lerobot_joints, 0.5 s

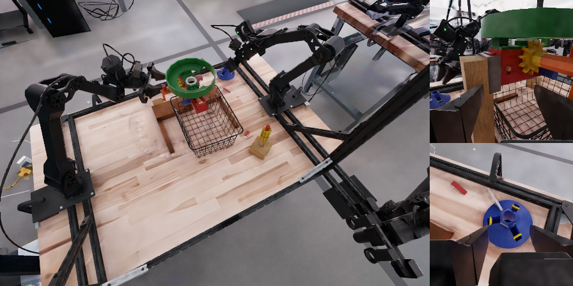R joints -71 61 30 -21 -3 -4, 262 -360 96, 55 24 -80, 40 -92 0, 45. L joints 41 122 66 63 71 -6, 180 -6 195, -51 -86 3, -86 51 0, 57. Camera -445 102 774, 44 -23 -87, -46 -89 1
{"right_j1.pos": -71.3, "right_j2.pos": 61.1, "right_j3.pos": 30.0, "right_j4.pos": -21.1, "right_j5.pos": -3.3, "right_j6.pos": -3.8, "right_grip.pos": 56, "left_j1.pos": 40.7, "left_j2.pos": 122.4, "left_j3.pos": 66.2, "left_j4.pos": 63.2, "left_j5.pos": 71.5, "left_j6.pos": -6.3, "left_grip.pos": 72}

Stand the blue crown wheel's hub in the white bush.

{"right_j1.pos": -70.9, "right_j2.pos": 75.5, "right_j3.pos": 28.2, "right_j4.pos": -4.8, "right_j5.pos": -2.9, "right_j6.pos": -3.2, "right_grip.pos": 57, "left_j1.pos": 40.7, "left_j2.pos": 122.4, "left_j3.pos": 66.2, "left_j4.pos": 63.2, "left_j5.pos": 71.5, "left_j6.pos": -6.3, "left_grip.pos": 73}
